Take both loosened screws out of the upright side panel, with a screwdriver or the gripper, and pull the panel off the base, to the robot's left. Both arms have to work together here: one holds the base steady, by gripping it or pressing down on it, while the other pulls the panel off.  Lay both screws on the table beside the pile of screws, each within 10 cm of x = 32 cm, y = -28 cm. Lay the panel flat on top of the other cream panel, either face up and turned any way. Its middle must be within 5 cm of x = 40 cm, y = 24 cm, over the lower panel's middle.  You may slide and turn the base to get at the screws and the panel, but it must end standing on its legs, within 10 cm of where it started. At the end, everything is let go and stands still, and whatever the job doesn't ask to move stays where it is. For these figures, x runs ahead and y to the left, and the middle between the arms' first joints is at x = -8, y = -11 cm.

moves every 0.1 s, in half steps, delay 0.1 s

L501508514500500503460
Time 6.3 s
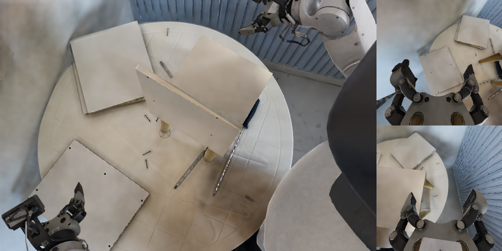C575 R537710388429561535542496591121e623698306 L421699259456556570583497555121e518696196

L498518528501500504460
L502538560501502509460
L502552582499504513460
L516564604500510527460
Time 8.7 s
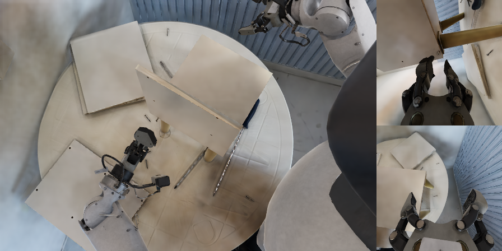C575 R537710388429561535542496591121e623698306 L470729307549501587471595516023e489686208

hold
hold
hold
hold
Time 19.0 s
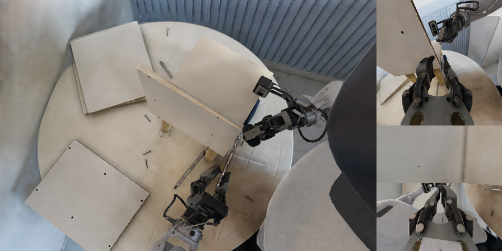C575 R532711301409506459502600508002e646687277 L519714279552502585579536451021e475661167

R479504638515488489498 L463546527539498568500
R483506638511492485498 L460546524539500568500e513536525
R487504640509494481498e480492643 L459546522539502568500e514536527
R494508640511500477498e489474639 L461540521536502560500
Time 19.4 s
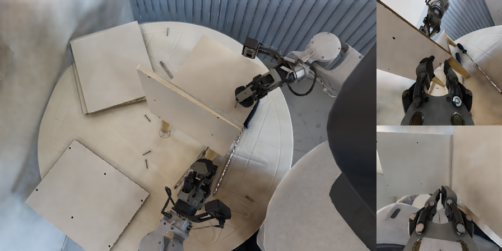C575 R529712327414516452510598514002e638693302 L512722284551502586548582470021e476667173

R505516637512502472498 L467538516531504554500
R514516636508506470498 L472526513522502538500
R516516636507508468498 L479518508514502522500
R523526631505512467498e489448591 L488508504505502511500
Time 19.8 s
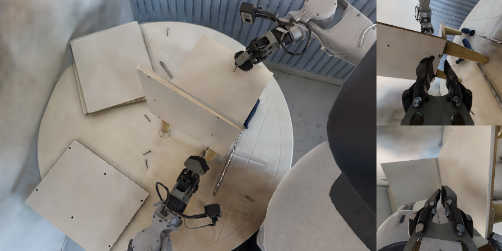C575 R530715353418535454530594518002e635688325 L507728287552502585517598488021e477672178

R528534628504514465498e490442586 L492504503
R530566607500514456498 L497500502
R523586587497514451498 L496500501e508506494
R505604534491508453498 Le508506494
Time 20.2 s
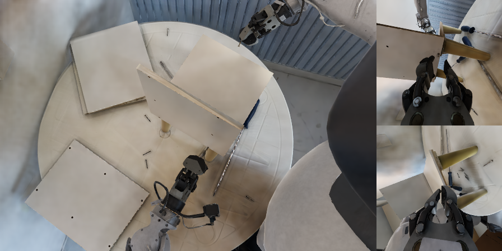C575 R536727375428558462557581515002e630680339 L506729287553502585514598488021e477672179

R490612497487504458498
R478614459482498458498
R473608445482494458498e410502515
R470584448488494469498e424500510
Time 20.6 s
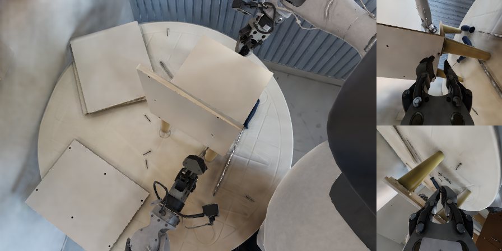C575 R536747375446573458578562507002e618680344 L506729287552502585514598489021e478673178

R475566461494494477498
R479546474499496488498
R476532478
R483528483
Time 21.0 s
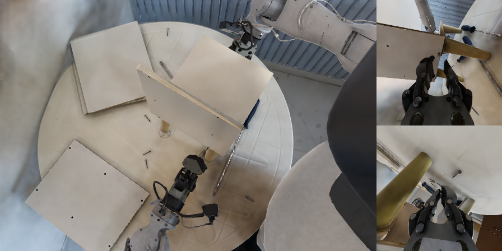C575 R531762365461578451587548507002e604681344 L506728287552502585514598489021e478673178

R486526483
R491514491
R497504500
R501500504
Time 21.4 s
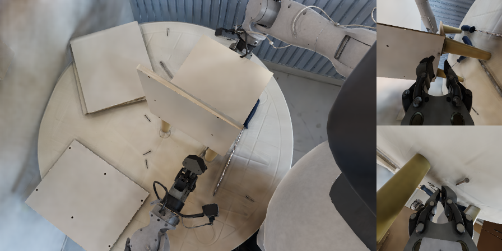C575 R528766362461578451587548507002e602682342 L506729287552502585514598489021e478673178

hold
hold
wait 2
R501498504500502500514 L507500510
R501496504500502500513 L511498519
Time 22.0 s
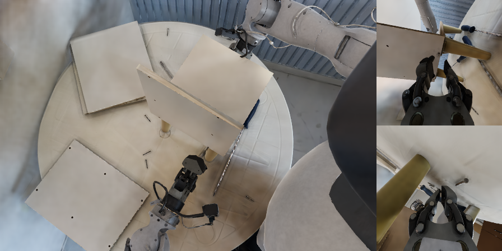C575 R528766362461578451587548507003e602682343 L506729287553503585514598489021e478673179

R511480515500500500510 L517494530503502500500
R521466522 L520490535
R525460529 L518492532
R524460527 L516494526500502500500
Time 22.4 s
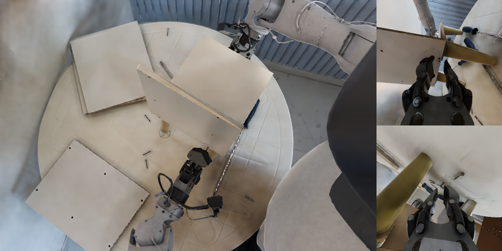C575 R531762365461578451587548507014e604681344 L509728293553502585513598489021e479675181

R516476516 L511494515
R506492505e511490509 L505494506
hold
R504502502
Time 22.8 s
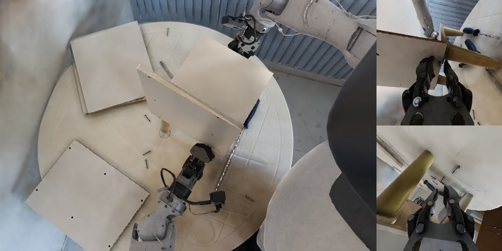C575 R533758368461578451587548507014e607679346 L511728295554502584513598489021e479676183

hold
hold
hold
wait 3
R517498500500504510514 L500496503500500500478
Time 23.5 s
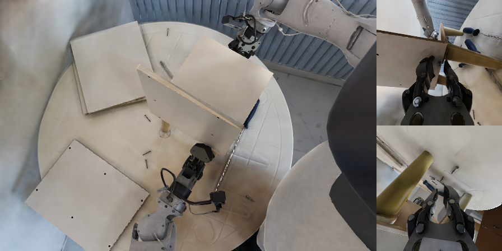C575 R533758368461578452587548507014e609678346 L511728295554502584513598489021e479676183

R536496502498508518514 L501496504500502500478
R583492499499516530508 L500498503500502500489
R610482492499520540500 L500494503502500499493
R631478467499518540500 L498494504493500483493
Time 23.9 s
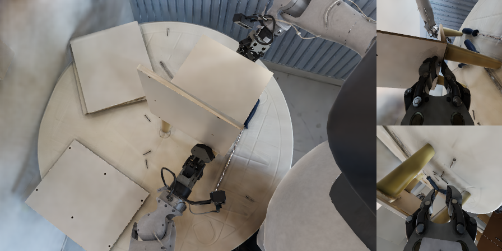C575 R541754368442568455576565500027e623679342 L511728295555503584513598488008e479675183

R627472443500516542500 L498496504482500468493
R596470407499514540500 L497496502472500454493
R565470382498514538500 L497496502464498440493
R531462365495512538500 L497496502459498433493
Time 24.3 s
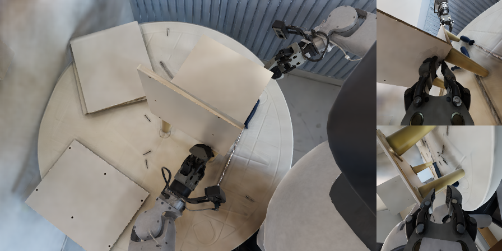C575 R559746355418544464550587494027e650675327 L511728295555503583539587471008e479676184

R512460363495514533500 L497498502457500430493
R494450369498514531500 L496498501456500428493
R487444372498512528500 L494500499456498428493
R474436378500504524500 L494500499456498428493e514510492
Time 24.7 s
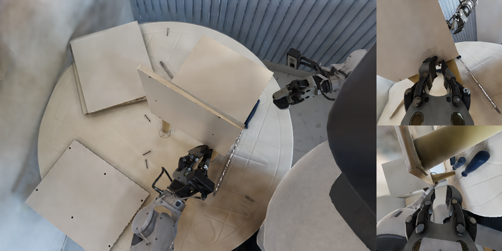C575 R561738333408525470528595491027e661673310 L511729295556502583571549450008e479676184

R465432382501498522500 L493500497457498430493e516512491
R453424391505492521500 L493500497459498433493
R449422394508488519500 L493502497460498438493
R448418407512486516500 L493502497464498442493
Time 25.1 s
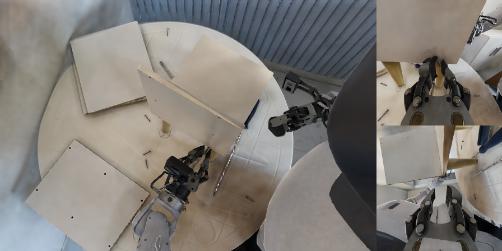C575 R552723307405509469511599495027e665670296 L511729295557500582581482444008e481677183

R449420416513484515500 L495502496466498446493
R462440441511488512500 L495502496468498452493
R475458461507492507500 L495502496471498457493
R487480482 L496502495478500466493
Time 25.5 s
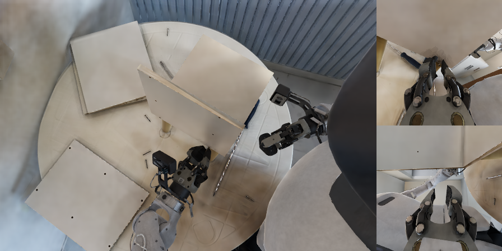C575 R544710292408504460503600504027e665671293 L511729294555499583566440455008e481677182

R494490495 L496502495482500471493
L489502485488500484493
L482502476
L480502472
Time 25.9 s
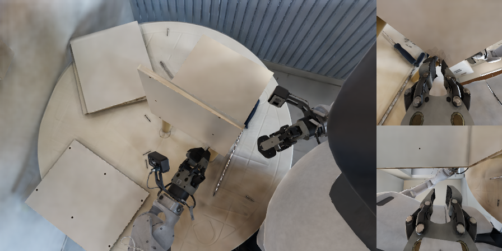C575 R543708290409504459502600505027e665671292 L510729293555498583555426462008e479676182

L483500473
L490502483
L495502494
hold
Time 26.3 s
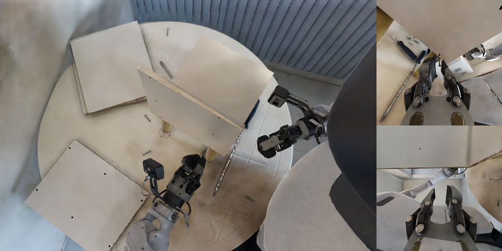C575 R542708290409504459502600505027e665671292 L507729288555499583555426462008e478674180

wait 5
L502496489503498510493
L504490482504498519493
L524468468514500537493
L540450459525500551493
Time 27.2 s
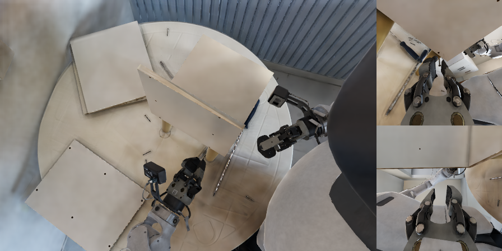C575 R542708290409504459502600505027e665671292 L507728285554503584564434461008e479671175

L558428458536502558493
L570418464544504562493
R485502493500504500500 L575420481546504553493
R471502487500506500500 L571430493542504544493
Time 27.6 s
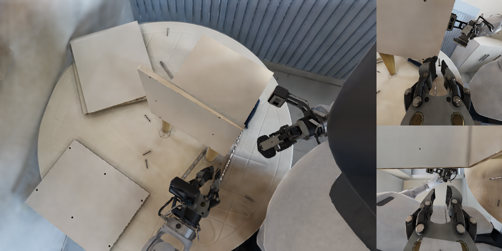C575 R542708290409504460502600505027e665671292 L518715279553504585584480449008e479664164

R455498478500508503500 L552460514524504522493
R445498475500510503500 L535484529505502504493
R449498477498510501500 L519496523
R459498480498508501500 L509492509
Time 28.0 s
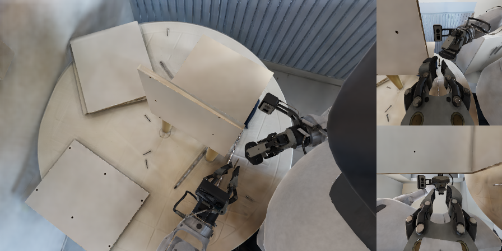C575 R533709286406504465503600506027e661676287 L527709281554501584584500446008e481665163

R479496491 L501496502
R493498497 L501496502
L501496502
L501496502
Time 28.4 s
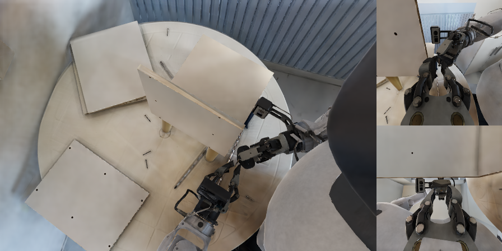C575 R529709284405504468502600505027e659678284 L527709282554500584584500446008e481665164

L501496502
hold
hold
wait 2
R500500500500500500473
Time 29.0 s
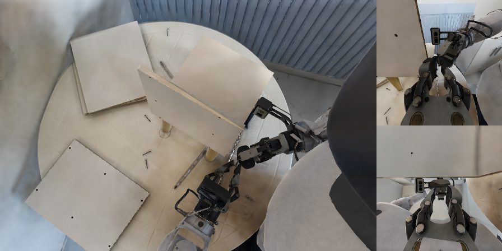C575 R529709284405504468502600505027e658678284 L527708282554500584584500446008e481665164

R500500500500500500473
R500500500500500500485
hold
hold
